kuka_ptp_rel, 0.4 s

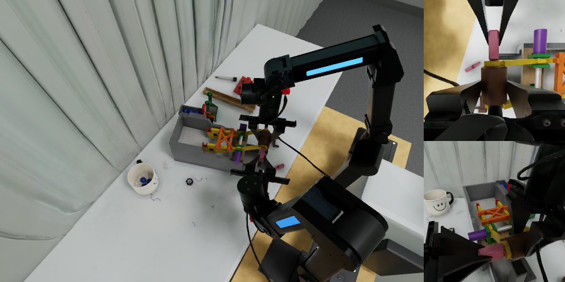R joints 29 114 93 -70 -13 101, 298 -28 169, -16 20 -97, 93 36 -8, 38. L joints -17 97 18 56 51 -163, 273 36 167, 33 -91 -26, -93 -36 6, 14. Camera 192 420 874, 30 -42 -86, -83 -56 -1

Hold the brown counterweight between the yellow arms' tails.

R: PTP_REL {A1 -0.08, A2 0.00, A3 0.00, A4 -0.04, A5 0.02, A6 0.00}
R: GRIP(0.0)
L: PTP_REL {A1 0.32, A2 0.05, A3 0.28, A4 -0.90, A5 0.59, A6 0.23}
L: GRIP(26.9)
